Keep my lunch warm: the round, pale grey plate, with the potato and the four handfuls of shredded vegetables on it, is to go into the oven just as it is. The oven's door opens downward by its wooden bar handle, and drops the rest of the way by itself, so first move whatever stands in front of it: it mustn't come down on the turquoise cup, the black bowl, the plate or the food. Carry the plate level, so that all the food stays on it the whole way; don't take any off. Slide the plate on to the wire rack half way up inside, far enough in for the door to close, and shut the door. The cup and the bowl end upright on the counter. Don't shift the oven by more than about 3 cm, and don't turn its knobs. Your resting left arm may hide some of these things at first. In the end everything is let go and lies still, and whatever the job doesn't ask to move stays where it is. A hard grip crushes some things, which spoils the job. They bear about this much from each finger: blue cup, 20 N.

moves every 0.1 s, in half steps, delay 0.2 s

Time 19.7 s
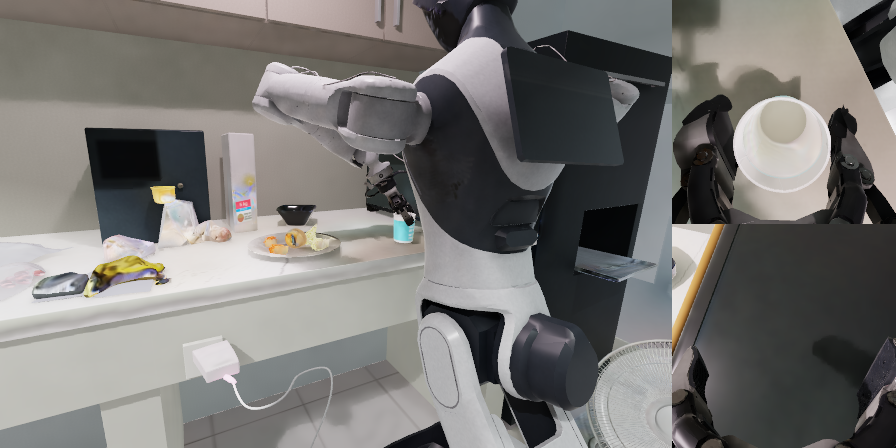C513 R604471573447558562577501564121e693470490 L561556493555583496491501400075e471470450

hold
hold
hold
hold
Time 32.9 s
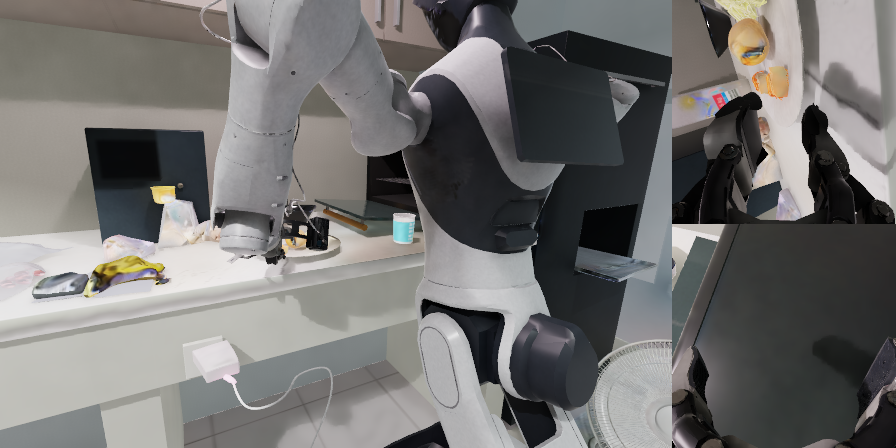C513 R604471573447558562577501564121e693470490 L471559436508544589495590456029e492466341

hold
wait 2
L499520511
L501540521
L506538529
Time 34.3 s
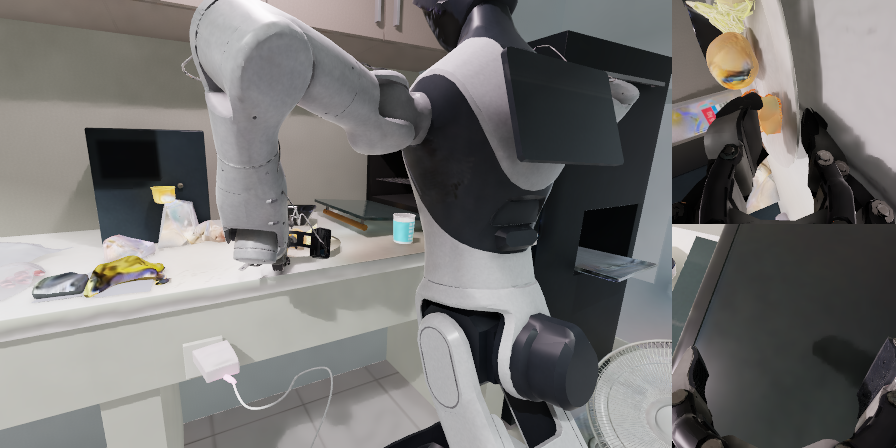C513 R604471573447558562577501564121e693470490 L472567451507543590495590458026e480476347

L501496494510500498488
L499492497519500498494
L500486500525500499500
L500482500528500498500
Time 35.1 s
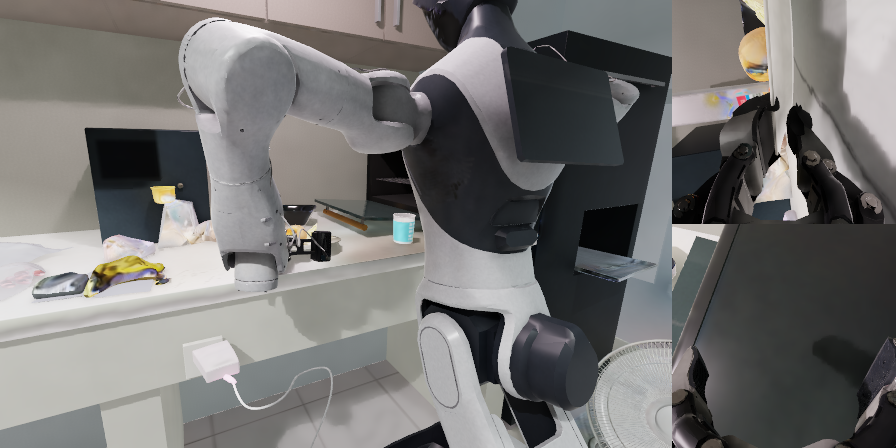C513 R604471573447558562577501564121e693470490 L473563450507518598498598482006e475480350

L499496502
L499496502
L499474502510500498495
L499454502519500498495
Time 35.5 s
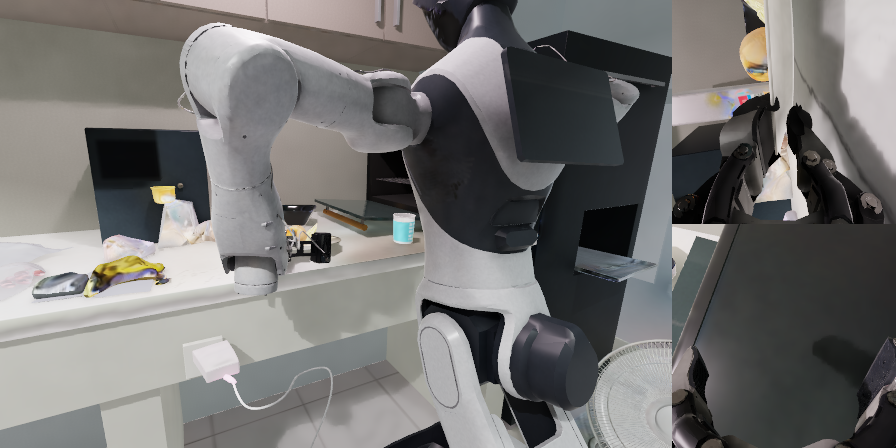C513 R604471573447558562577501564121e693470490 L473563450508518598497598482006e476481350

L499444502521500499494
L498444504521500499494e540512468
L498442504513500500494e552506461
L496442505509498500494
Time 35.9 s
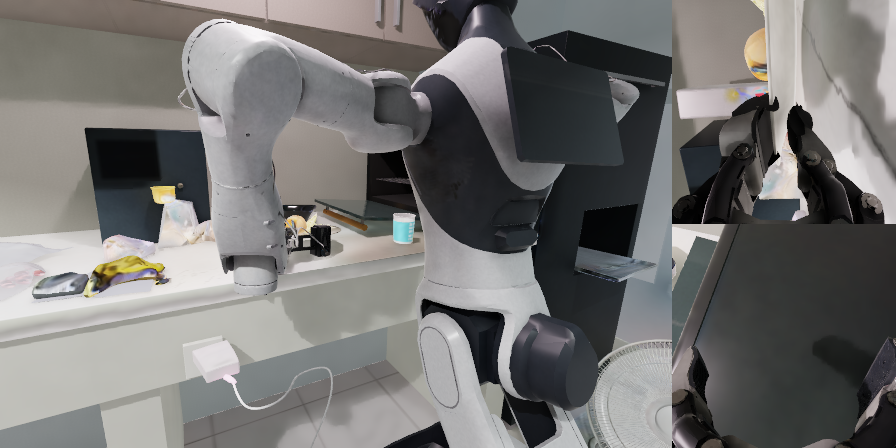C513 R604471573447558562577501564121e693470490 L473554449509507599499600493007e479481347

L496458503
L501484503e513500491
L500496500e510504494
L499494502
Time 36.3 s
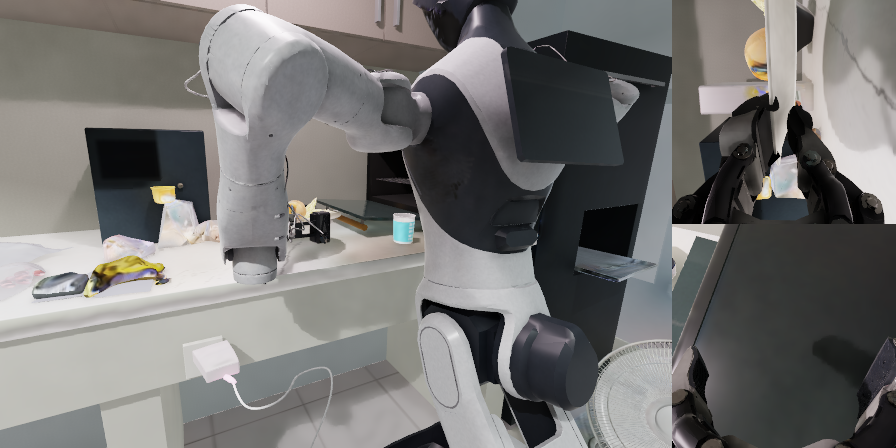C513 R604471573447558562577501564121e693470490 L472548450508504600499600496007e484481343

L501494503
L501494503
L499494502
hold
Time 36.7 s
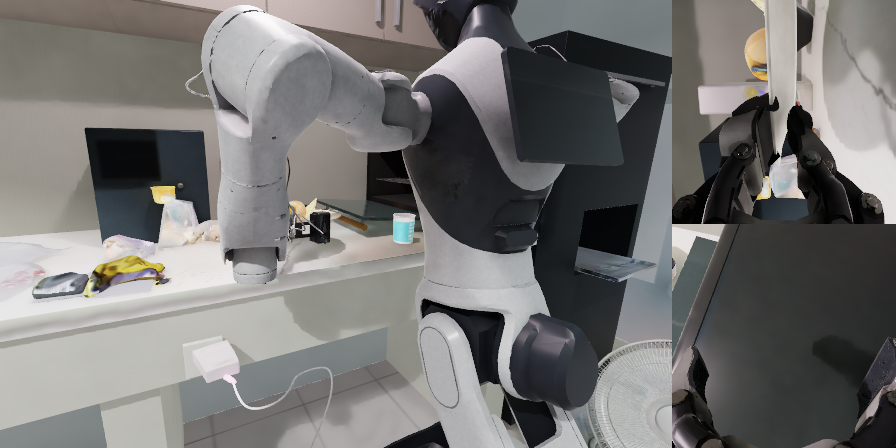C513 R604471573447558562577501564121e693470490 L473547450508503600499600497007e485481343

hold
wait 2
L507488528499506502494
L512478554499512502494
L514472562502514501494
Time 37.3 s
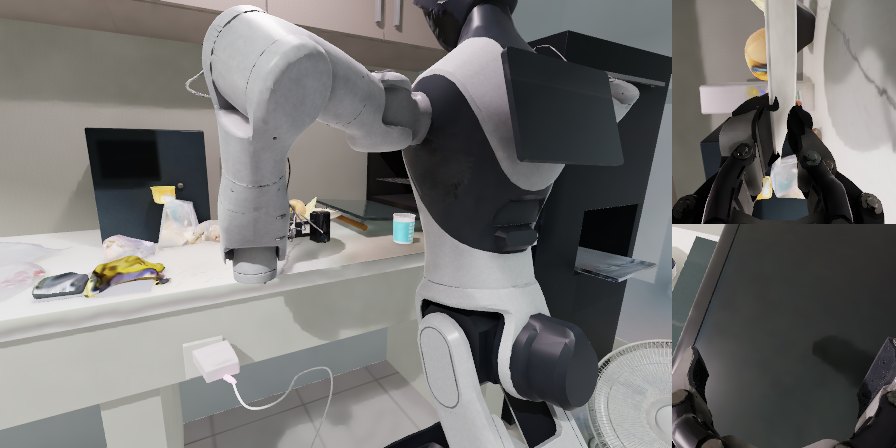C513 R604471573447558562577501564121e693470490 L473547451509504600499600496007e484482343

L514472562502514501494e481524511
L515474565500516500494e477524516
L513470562503514499494
L514470562502514501494
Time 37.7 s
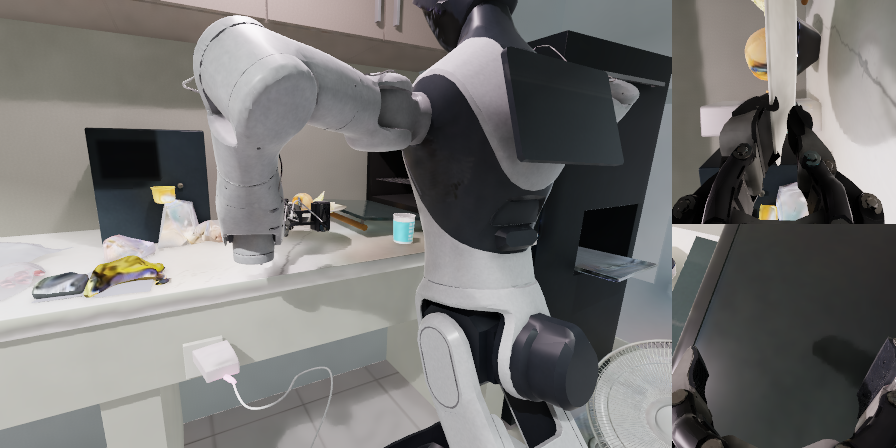C513 R604471573447558562577501564121e693470490 L475542464518504598499600496007e480484346

L515474565500516500494
L514472562500514500494
L517476561499514502494
L520478565499514502494
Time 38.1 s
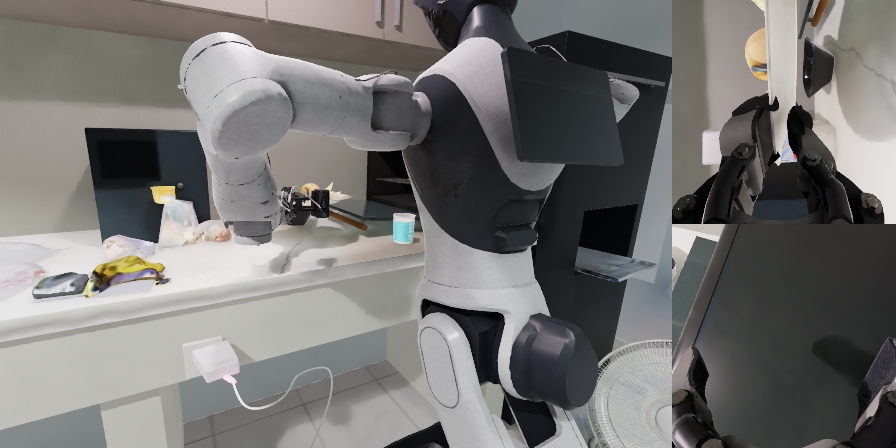C513 R604471573447558562577501564121e693470490 L478536476528503596499600497007e472486353

L519478562502514501494
L519480562502514501494
L524484565499514502494
L526482566499514502494
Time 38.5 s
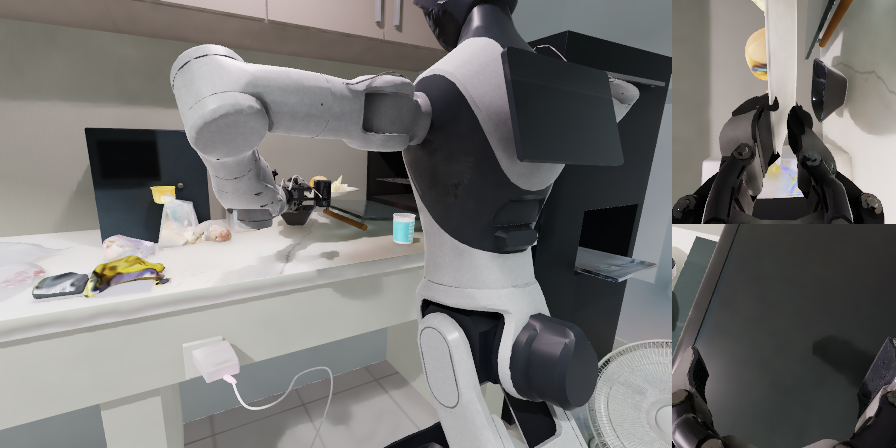C513 R604471573447558562577501564121e693470490 L482532488537503593499600498007e464487363

L529484565499512502494
L531486566499512502494
L535488566500514500494
L519492540502508501494
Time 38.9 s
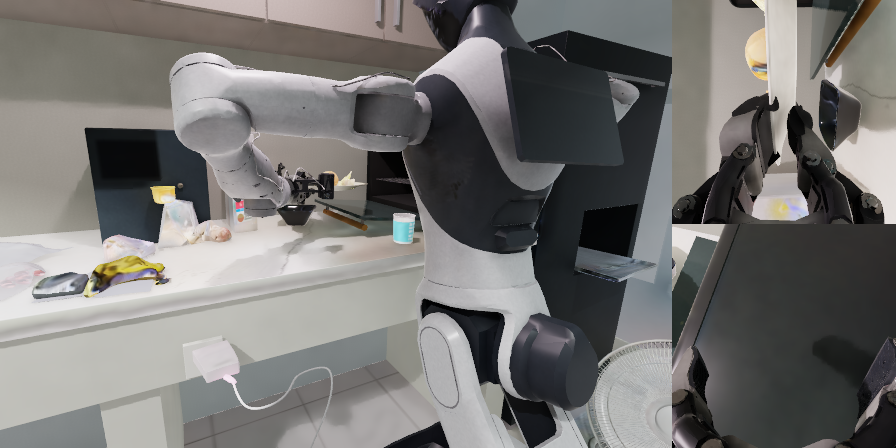C513 R604471573447558562577501564121e693470490 L488529501545504589498600497007e457485376

L519492540501508503494
L525492554499510502494
L539486567501514503494
L524492543502508501494e491506547
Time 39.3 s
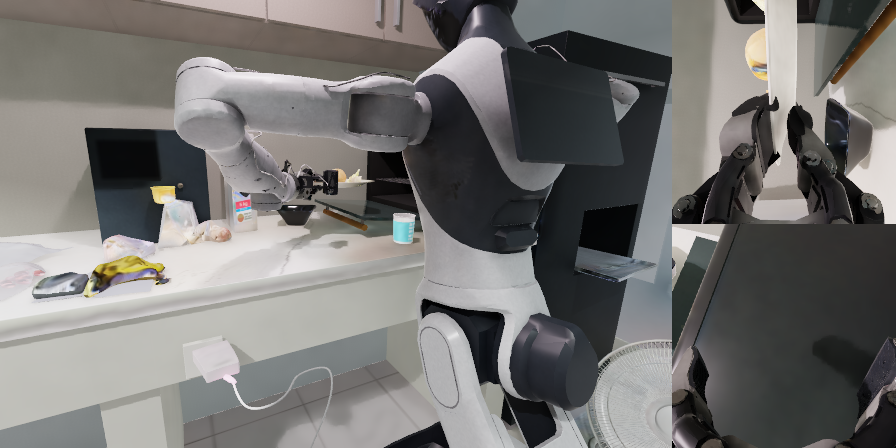C513 R604471573447558562577501564121e693470490 L493527511551503586498600497007e453484387

L522492542500508500494e494508544
L529496551497510501494
L540490564499512502494
L543490563502512501494
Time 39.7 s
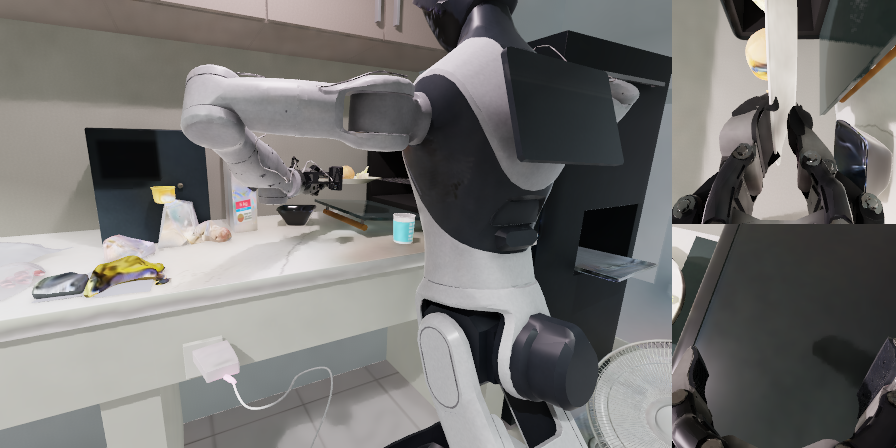C513 R604471573447558562577501564121e693470490 L499526520557504582498600497007e452484400

L544492561502512501494
L544494557500510500494
L547494554500508500494
L550496553499508502494
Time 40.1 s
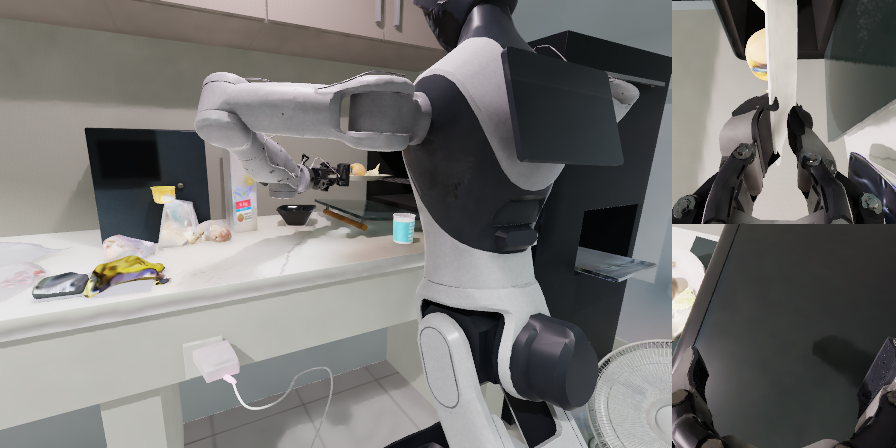C513 R604471573447558562577501564121e693470490 L508524532564503577497600498007e453484414

L547496549499508502494
L548494548500508500494e516518554
L553496547500508500494e519520553
L551498542502506501494
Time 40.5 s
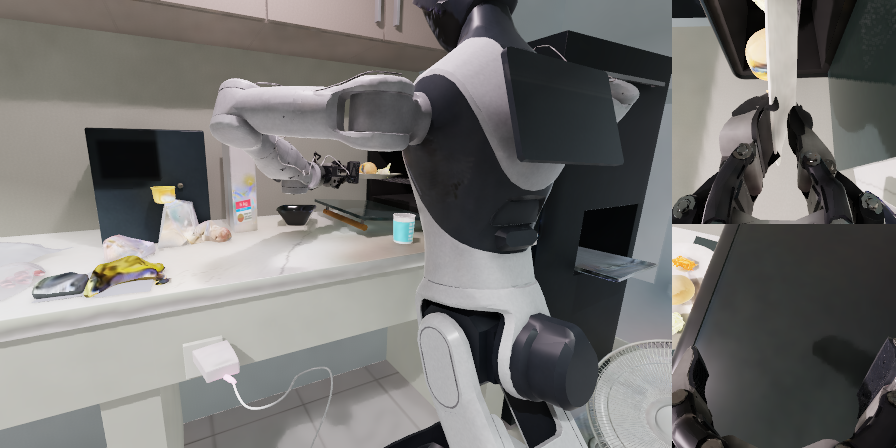C513 R604471573447558562577501564121e693470490 L518523541568504573497600498007e455485426

L554498539502504501494
L557500543500504500494
L555500538
L555500538500504500494
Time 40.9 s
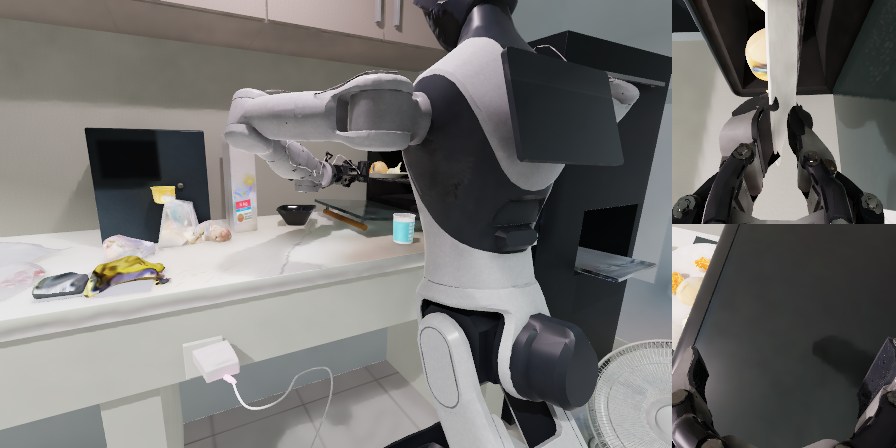C513 R604471573447558562577501564121e693470490 L530523549571504570496600498007e460487436

L558500541500506500494
L555498538
L555498538500504500494
L558498541500504500494
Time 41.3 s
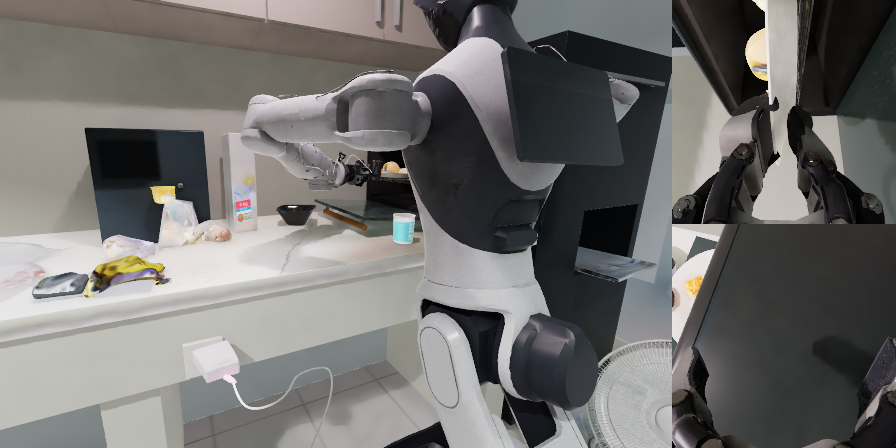C513 R604471573447558562577501564121e693470490 L541523556574504567496600499007e466489446

L555498538e538522541
L555498538501504498494e539524539
L557500543501504498494
L557498538500504500494
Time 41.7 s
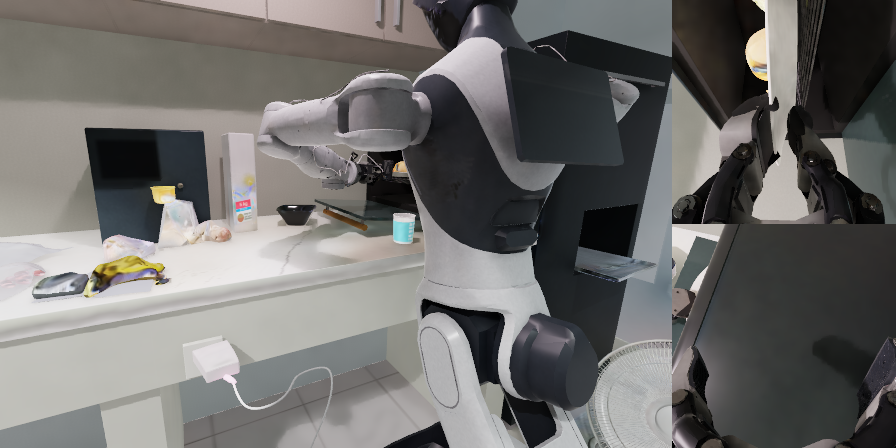C513 R604471573447558562577501564121e693470490 L552523563576504565496600499007e473491454

L556498536500504500494
L556498540500504500494
L555498538500504500494
L552498536500504500494
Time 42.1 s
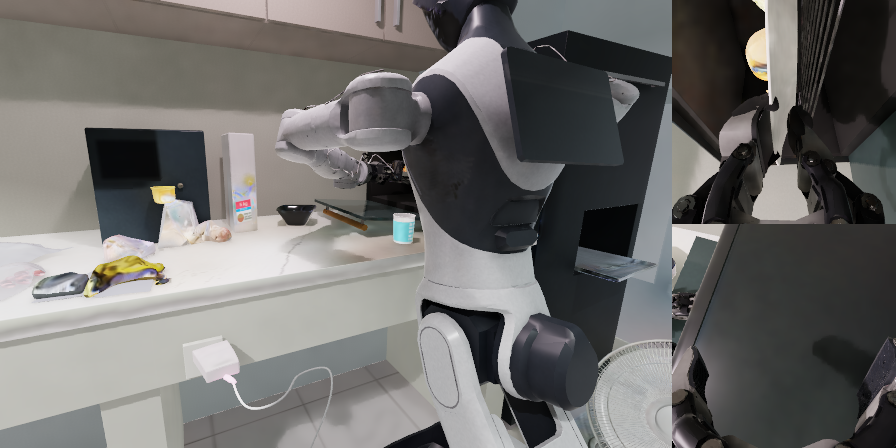C513 R604471573447558562577501564121e693470490 L564523570578504562496600499007e483494462

L545500535
L541500531498502499494
L533500525
L516498517
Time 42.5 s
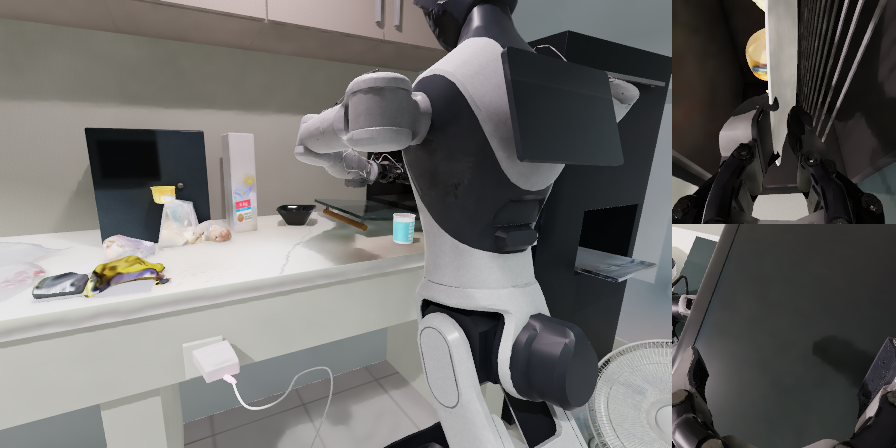C513 R604471573447558562577501564121e693470490 L574523576580504560496600499007e493496468

L508508511496500503494
L507516508495500506494
L510514507495500506494
L506512505490500515494
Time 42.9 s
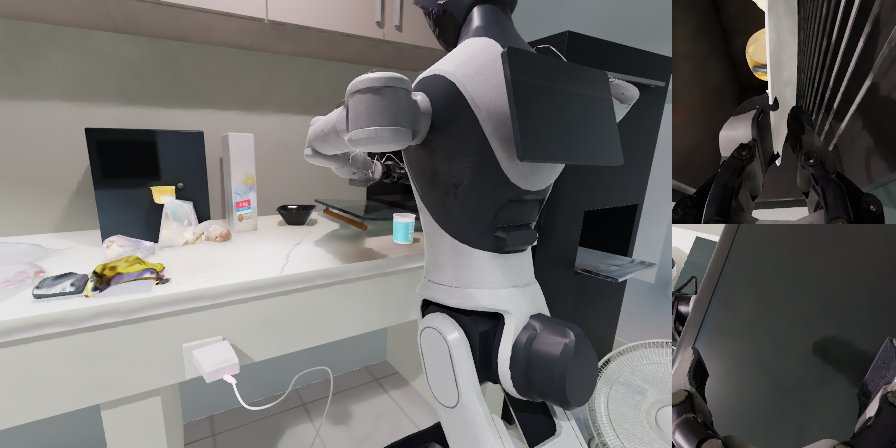C513 R604471573447558562577501564121e693470490 L577525578581507559494600497007e498496470

L500512504485500522494
L498510504483500525494
L499514502481500526495
L499514502481498526496
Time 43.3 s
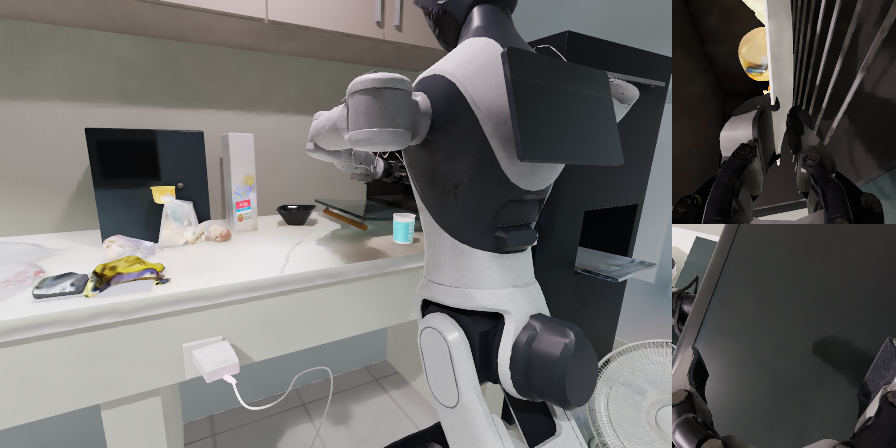C513 R604471573447558562577501564121e693470490 L577527578579522557482598488005e499492471

L499514502483500527496
L499512502490500517524
L497510501497500507524e504504502
L496512500499498502519e496510498
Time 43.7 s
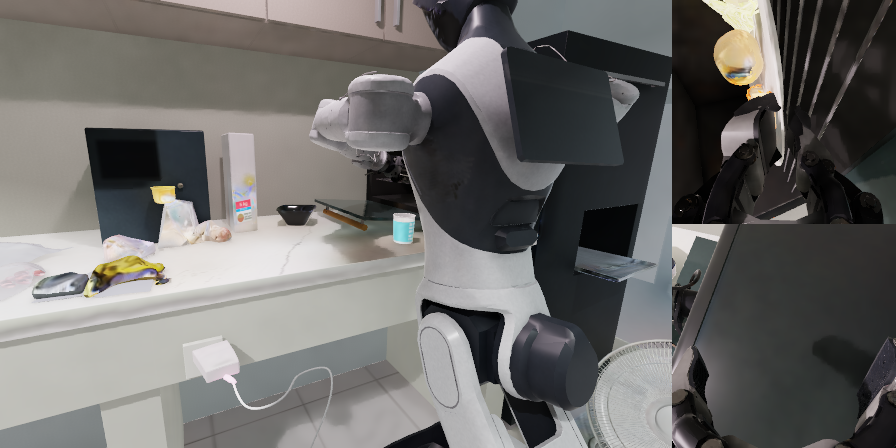C513 R604471573447558562577501564121e693470490 L578528578574540554467592478008e502486472

L495506502
L496506500
L496508500
L495506502
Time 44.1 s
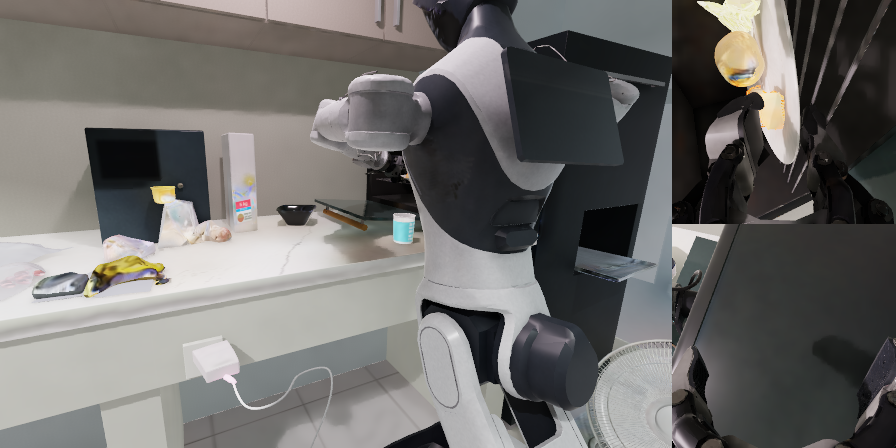C513 R604471573447558562577501564121e693470490 L578529578574540554467592478027e502486472

L495506502
L497504501
L501504498
hold
L484498488
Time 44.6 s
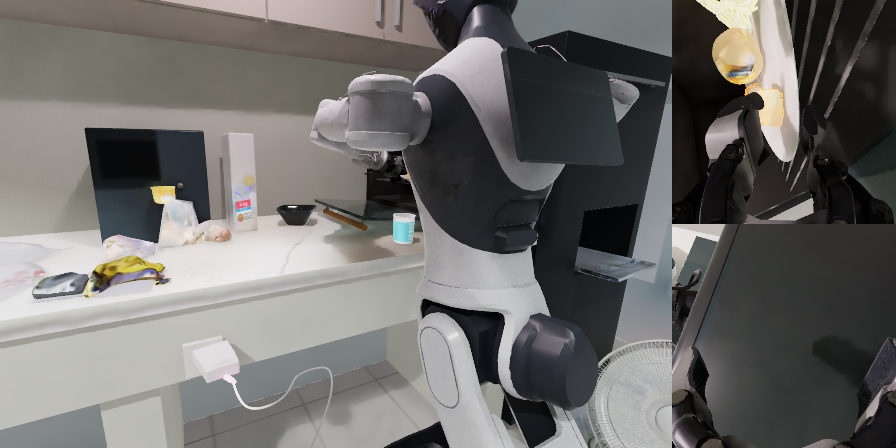C513 R604471573447558562577501564121e693470490 L577529578574540554467592477027e500486471

L466494475
L449488467
L447488459501504498500
L444490455502506496511
L442494454503506495511
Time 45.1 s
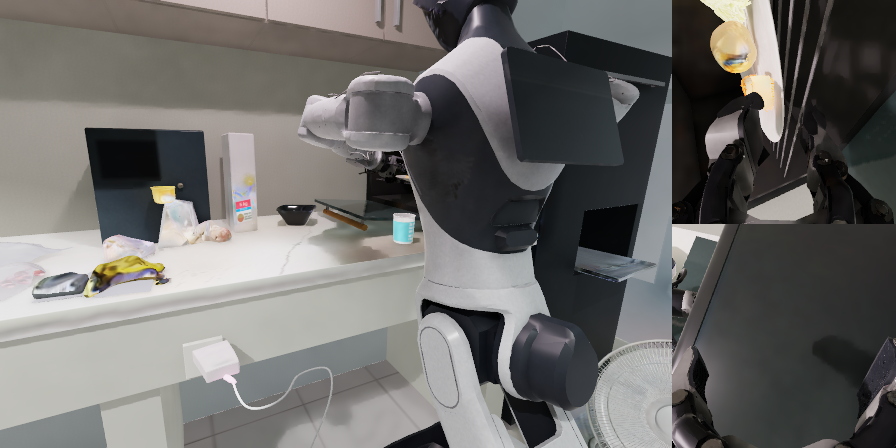C513 R604471573447558562577501564121e693470490 L569528572574540554467592477027e491484467

L442496454503506495508
L463498471
L463496471504506497509
L455494459504508495509
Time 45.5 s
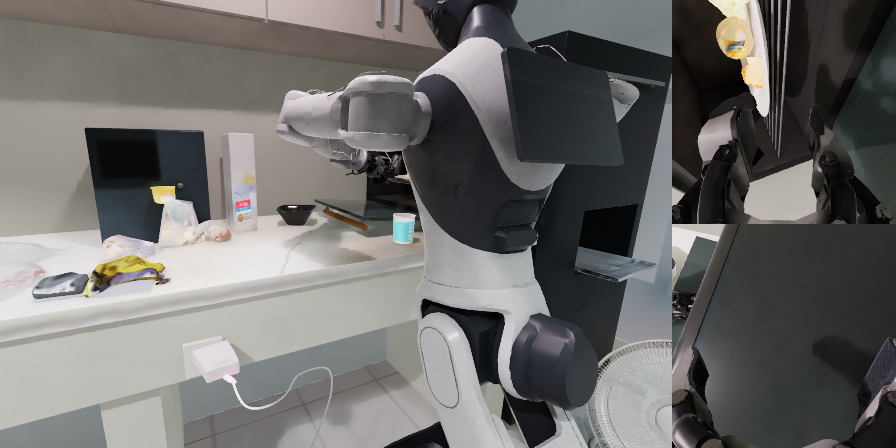C513 R604471573447558562577501564121e693470490 L558528565577537552469593479037e480483460

L437498456503506495506
L463498471
L463498471502504496509
L455496460502506496509
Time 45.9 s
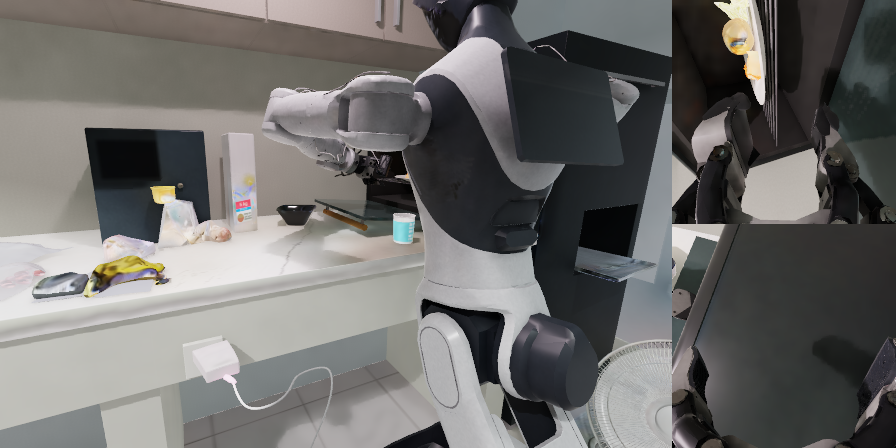C513 R604471573447558562577501564121e693470490 L549527557580534549471594483045e472482454

L437498456502504496507
L463498471e473514469
L463496471502504496509e477516469
L456492461503506493509
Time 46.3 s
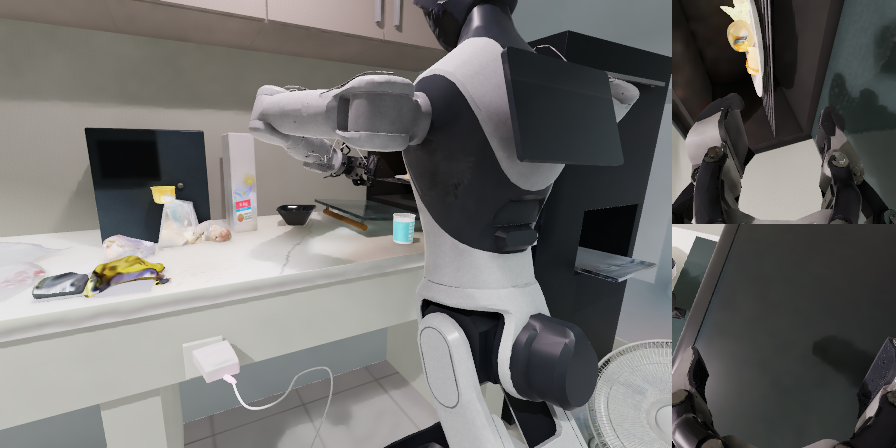C513 R604471573447558562577501564121e693470490 L539527550582532547472595485054e466483447

L438494459503506493506
L462498473502504496500
L459500474502502496509
L452496461503506495509
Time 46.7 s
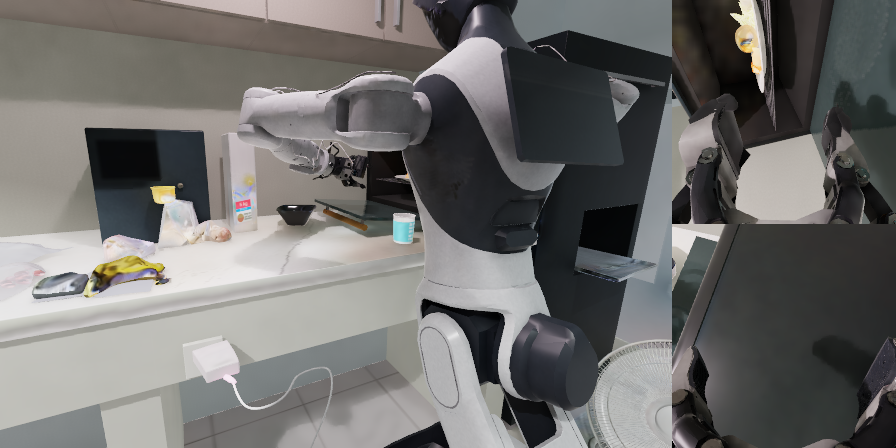C513 R604471573447558562577501564121e693470490 L530526543585528544475596487062e462485440

L442498459503506495507
L461500475
L467500480501502498509
L471498477501502498509
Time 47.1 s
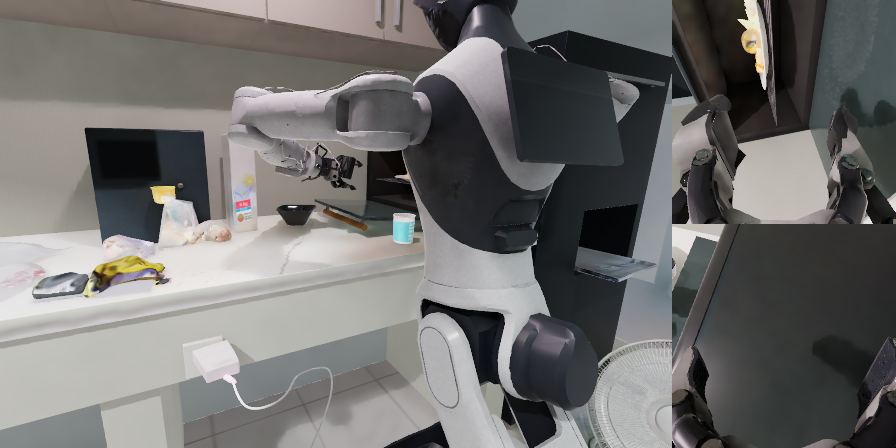C513 R604471573447558562577501564121e693470490 L522525536588524541478597490071e459485435

L467498480502502496506
L476500482
L479498488
L485496490
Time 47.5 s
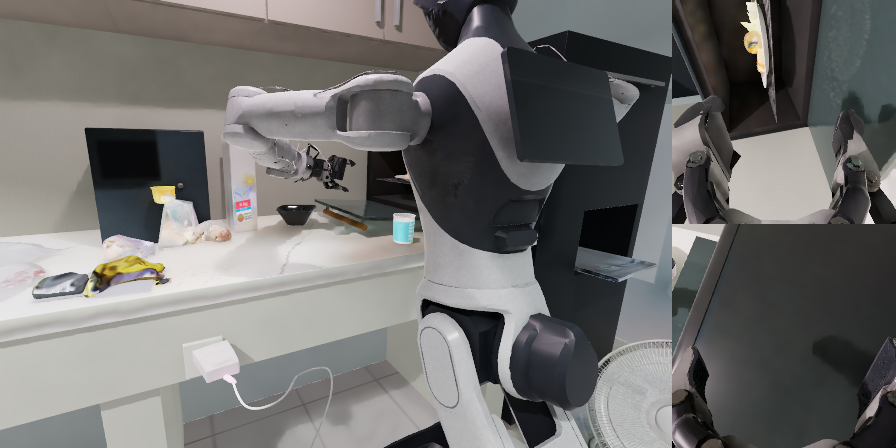C513 R604471573447558562577501564121e693470490 L516525532589523540479597491079e457486431

L488496492501502498500
L491498491
L489498495
L490498493501500498500
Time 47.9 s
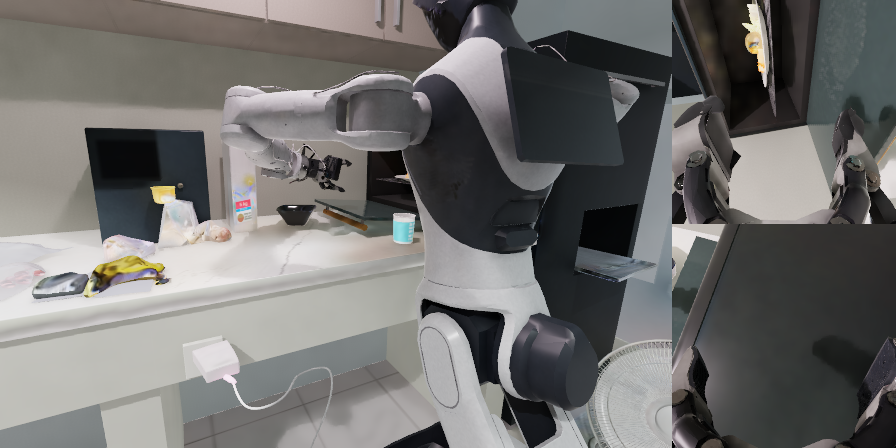C513 R604471573447558562577501564121e693470490 L514525530589522539480598491079e456486430

L490498493
L493498497
L498498499
hold
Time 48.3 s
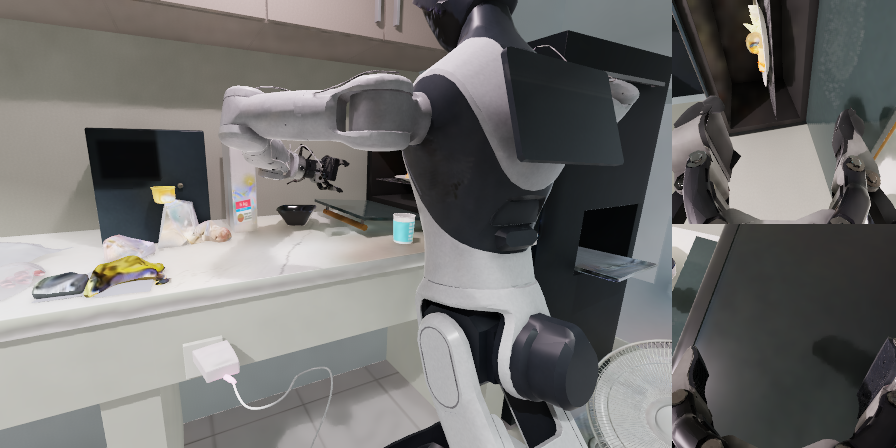C513 R604471573447558562577501564121e693470490 L512525529590522539480598492079e456486429

hold
L496528498
L493556497
L491578496
L495554496
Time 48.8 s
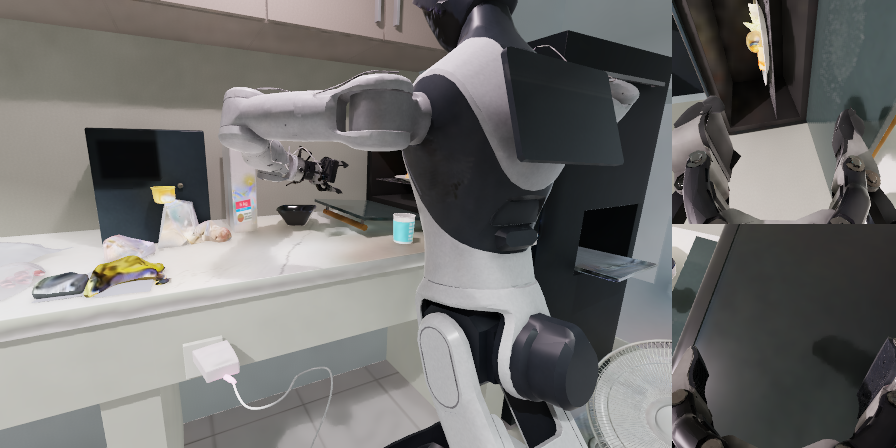C513 R604471573447558562577501564121e693470490 L511530529590521539481598492079e456488429

L495554496
L495562497
L495578496
L497552496
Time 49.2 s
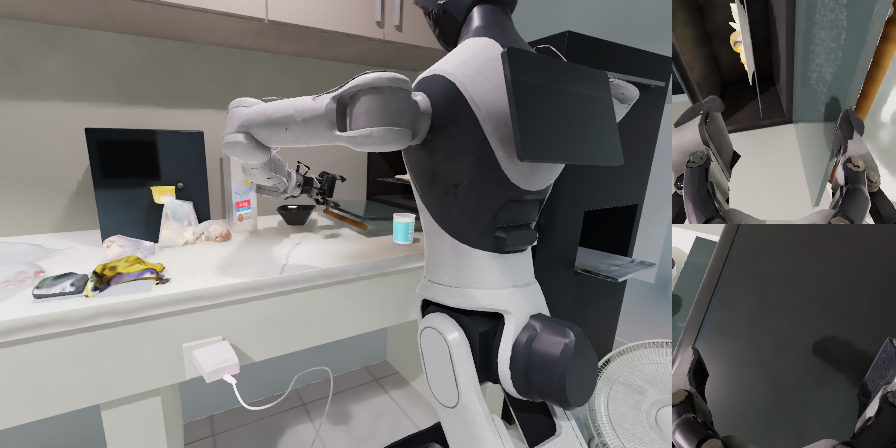C513 R604471573447558562577501564121e693470490 L510541528590521539481598492079e458493431

L517536506
L534530516
L550518520
L551500522
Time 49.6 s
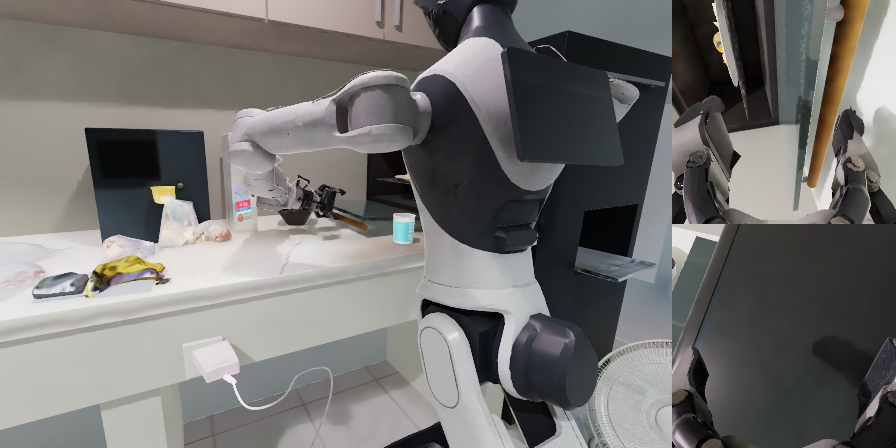C513 R604471573447558562577501564121e693470490 L512550529590521539481598492079e460497434

L537472516501502503500
L521456508500504504500
L506446505500502504500e490478489
L506442505500500504500e489478486
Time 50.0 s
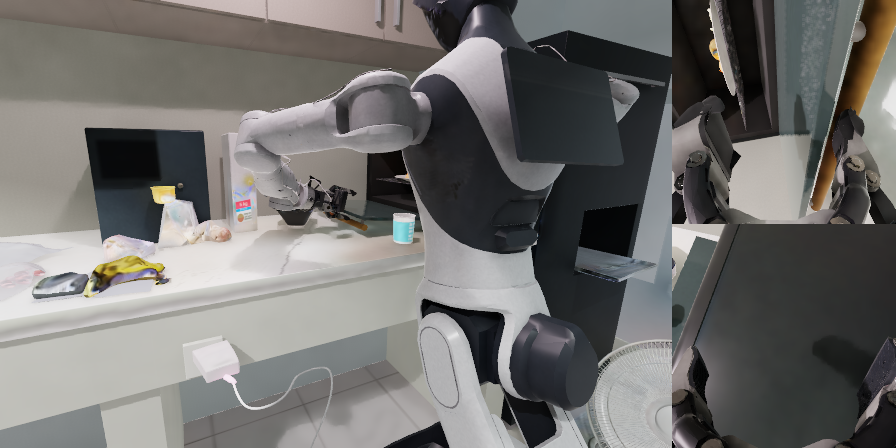C513 R604471573447558562577501564121e693470490 L519548532590523538479597491080e461496437

L511432510501500503500
L515426510500500504500
L521416512501500507500
L526410515501500507500
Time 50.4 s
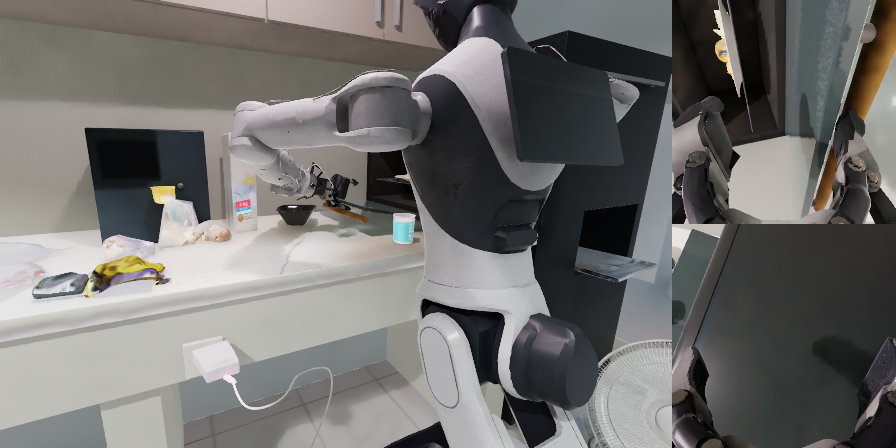C513 R604471573447558562577501564121e693470490 L521538533588528538475596488080e459491435

L533408518501502507500
L537410520500502509500
L542412523500500509500
L546414524500500509500
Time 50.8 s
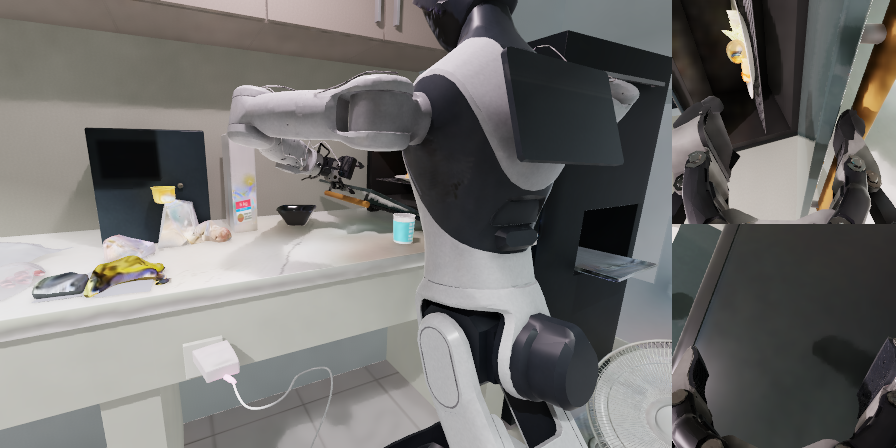C513 R604471573447558562577501564121e693470490 L526524535586535536468594485080e459483436

L550420524498502508500
L555424524500502509500
L557430525500502509500
L560434527497502510500e531472537
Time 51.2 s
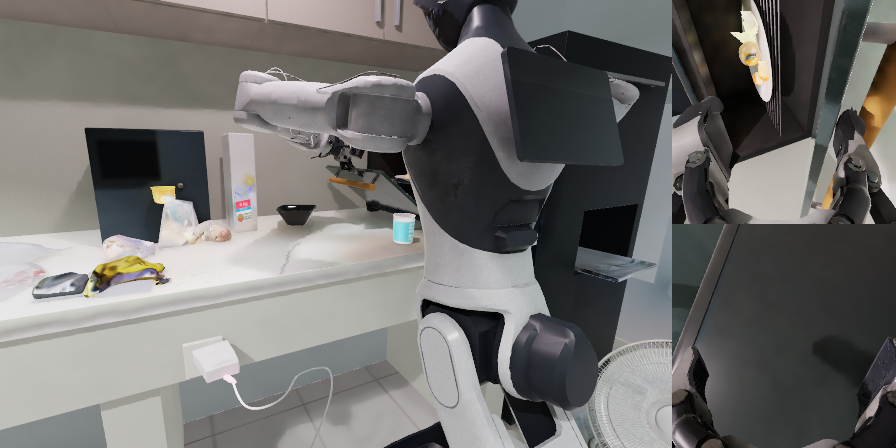C513 R604471573447558562577501564121e693470490 L534510540584542536462591482081e463475441

L564438528498502508500e537474542
L568440530501502507500
L566448529499500506495
L566454529499500506495
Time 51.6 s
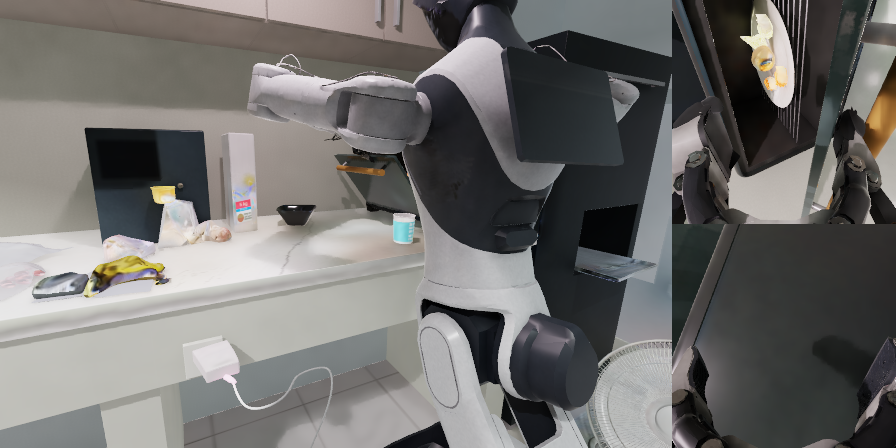C513 R604471573447558562577501564121e693470490 L546500545581548534456588480081e470469448

L544468519
L546472520501502503500
L554472526498500504500
L550474520
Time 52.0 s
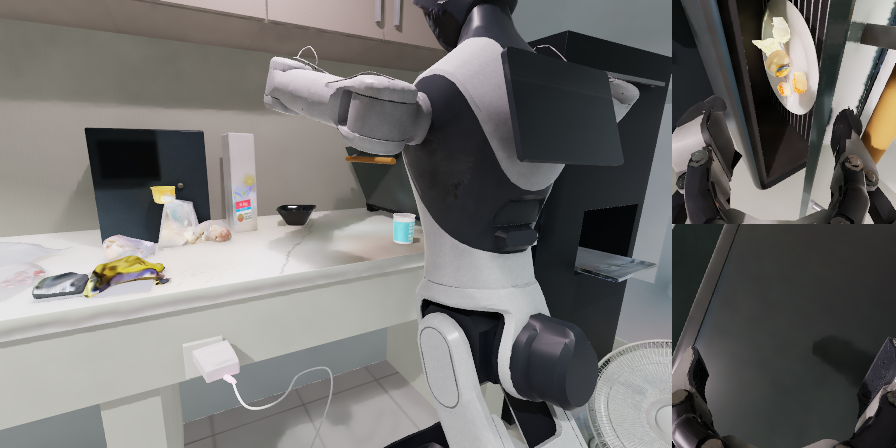C513 R604471573447558562577501564121e693470490 L555494550579552534453586479077e478465455

L550478520501502503500
L556480527498500504500
L549482519
L550484520499502502500
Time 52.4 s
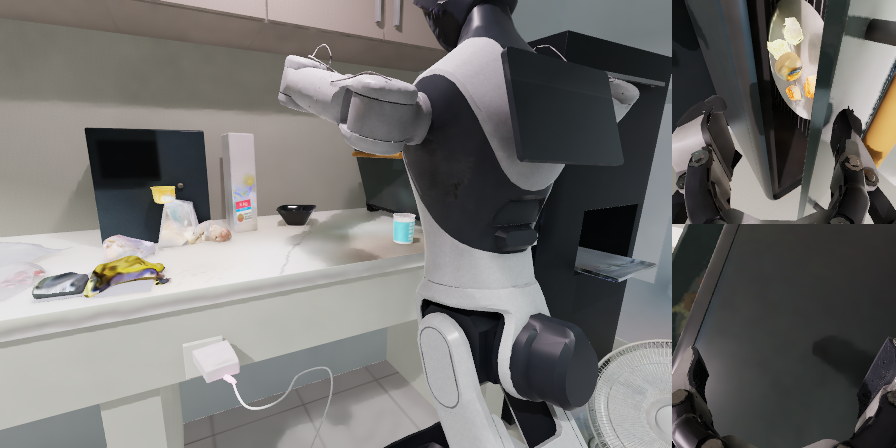C513 R604471573447558562577501564121e693470490 L566490555577554533451584478076e486463460

L555486529498500504500
L550490520
L495476496
L452462479
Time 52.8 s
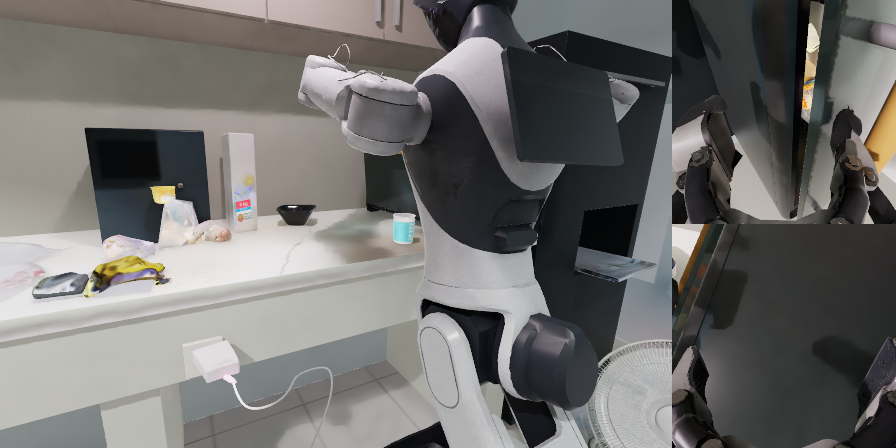C513 R604471573447558562577501564121e693470490 L576488559577556532449583477076e494461464

L435450473
L440452469
L465470481
L489488495
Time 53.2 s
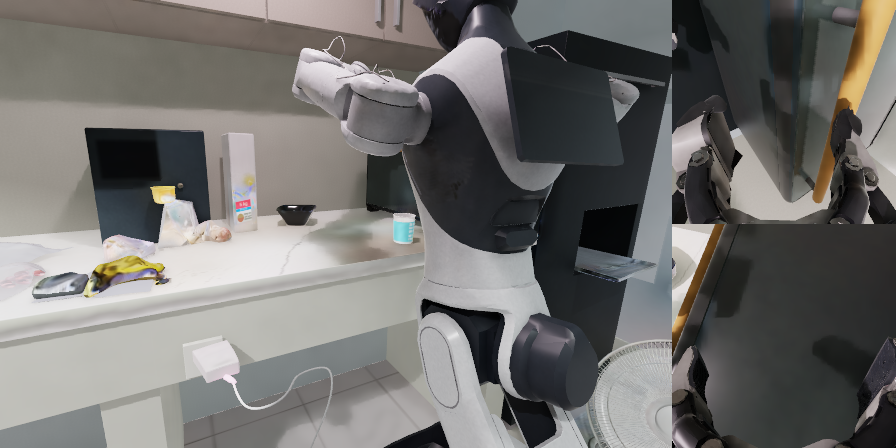C513 R604471573447558562577501564121e693470490 L565480554577556532449583477076e491458461

L504498497
L504500497
hold
hold
hold
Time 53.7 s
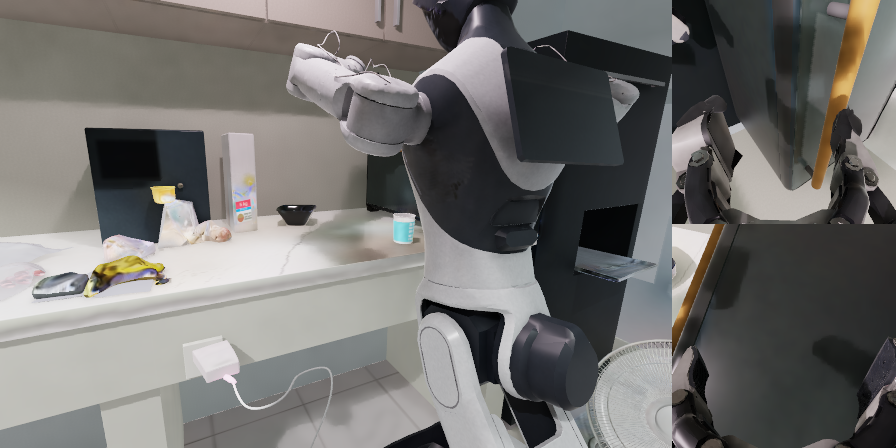C513 R604471573447558562577501564121e693470490 L563479553577556532449583477076e489457459

hold
hold
hold
hold
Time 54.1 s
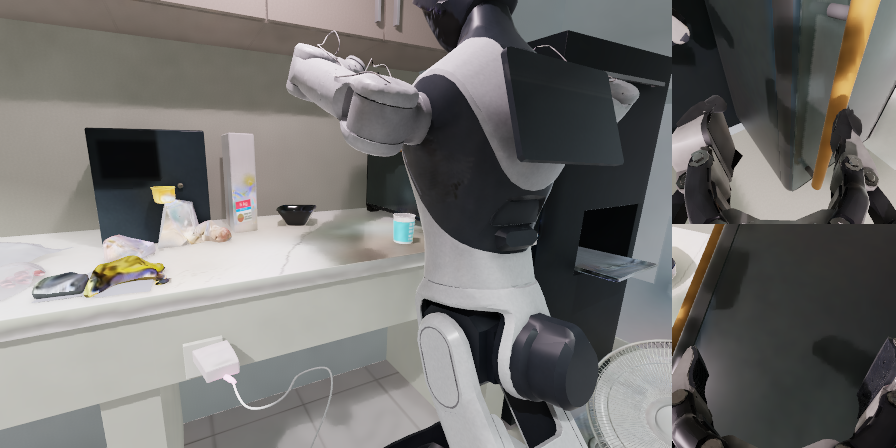C513 R604471573447558562577501564121e693470490 L563479553577556532449583477076e489457459

hold
hold
hold
hold
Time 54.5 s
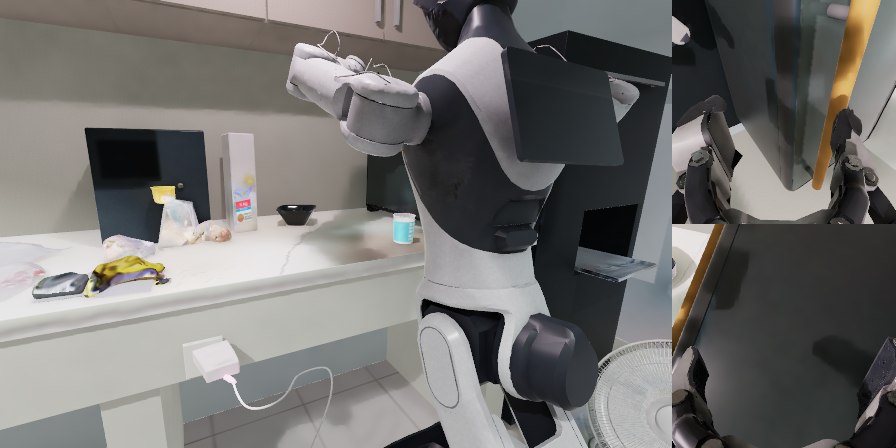C513 R604471573447558562577501564121e693470490 L563479553577556532449583477076e489457459

hold
hold
hold
hold
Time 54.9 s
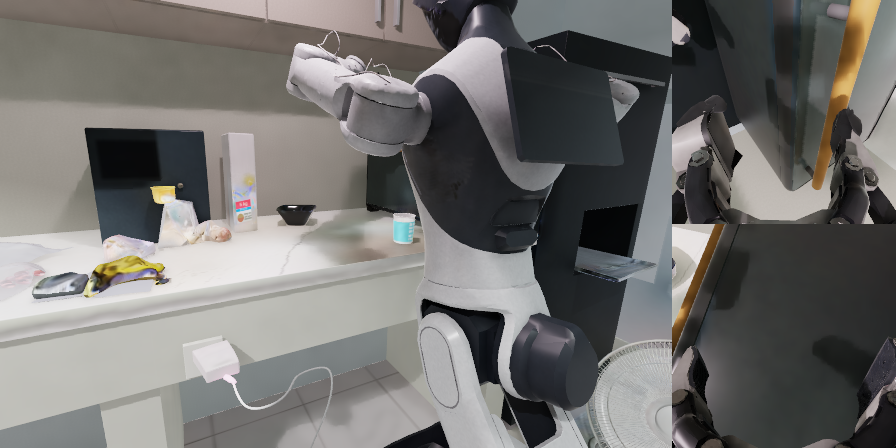C513 R604471573447558562577501564121e693470490 L563479553577556532449583477076e489457459

done
